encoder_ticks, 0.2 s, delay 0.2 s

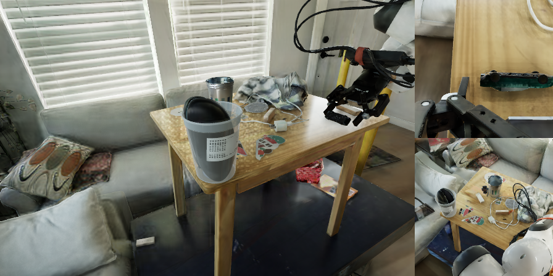R joints -21 -13 -14 -148 45 107 48, 379 -52 8, 18 74 -64, 97 -26 -2, 88. Camera 163 590 284, 70 -53 -48, -63 -78 -7
1807,1899,1894,369,2560,3263,2589,88

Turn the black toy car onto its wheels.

1822,1898,1880,371,2574,3249,2573,88
